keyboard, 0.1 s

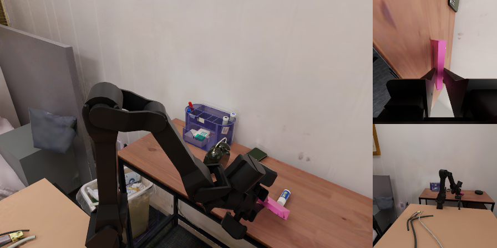R 212 522 486, 71 57 42, 44 -82 38, 14. Camera 604, 1 51 86, 100 -2 0

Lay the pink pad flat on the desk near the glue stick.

> a1 f7 x3
